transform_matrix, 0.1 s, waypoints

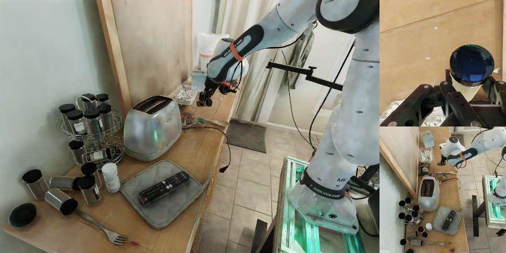R 562 -253 361, 27 -13 -95, 17 98 -8, 42. Camera 236 610 795, 36 -76 -54, -89 -45 5
matrix: -0.947 0.171 0.272 0.562 0.140 0.982 -0.127 -0.253 -0.289 -0.082 -0.954 0.361; gripper: 0.042

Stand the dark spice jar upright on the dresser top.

matrix: -0.988 0.101 0.118 0.566 0.081 0.984 -0.158 -0.272 -0.132 -0.147 -0.980 0.357; gripper: 0.002
